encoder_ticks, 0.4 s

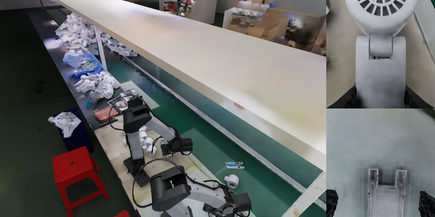R joints -29 68 30 -43 -17 -53, 188 -232 34, 27 19 -94, 43 -90 -5, 82. L joints -26 87 38 -45 -39 -99, 226 192 38, 23 58 -78, 94 -33 4, 41. Camera -238 -383 931, 47 63 -61, 80 -60 0
1714,2819,2388,1559,1849,1442,82,1748,3037,2482,1541,1609,916,41

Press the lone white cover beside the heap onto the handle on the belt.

1737,2854,2370,1642,1867,1471,81,1747,3050,2462,1552,1620,916,0
